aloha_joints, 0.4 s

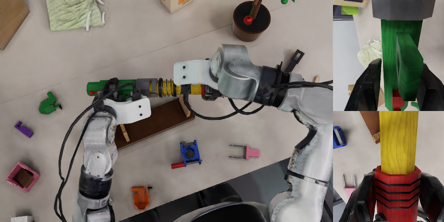R joints -103 -54 84 1 48 70 56, 312 -120 163, 13 10 -99, 94 -34 9, 41. L joints -39 26 -16 -10 53 16 -72, 386 74 146, 71 -32 -62, -62 13 -77, 30. Camera 66 65 940, 28 -10 -96, -33 -94 0
[-0.675, 0.454, -0.277, -0.173, 0.923, 0.279, -1.252, 0.38, -1.798, -0.944, 1.469, 0.011, 0.839, 1.224, 0.979, 0.52]

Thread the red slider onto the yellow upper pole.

[-0.675, 0.454, -0.277, -0.173, 0.923, 0.279, -1.252, 0.00, -1.801, -0.883, 1.461, 0.061, 0.842, 1.239, 0.976, 0.46]
